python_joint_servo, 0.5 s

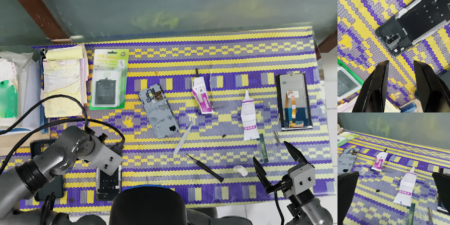R joints 13 -15 -71 -41 24 47 80, 164 -269 177, 88 39 -27, 40 -92 -2, 82. L joints -90 92 -80 -39 -13 18 -75, 191 158 112, -6 -8 -100, -80 60 0, 28. Camera 109 -22 937, 21 -1 -98, -4 -100 0
right.servo_j([0.230, -0.256, -1.246, -0.716, 0.416, 0.820, 1.400])
right.gripper.move(0.082)
left.servo_j([-1.568, 1.606, -1.396, -0.680, -0.219, 0.314, -1.302])
left.gripper.move(0.028)

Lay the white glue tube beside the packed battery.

left.servo_j([-1.520, 1.768, -1.409, -0.392, -0.239, -0.135, -1.334])
left.gripper.move(0.030)
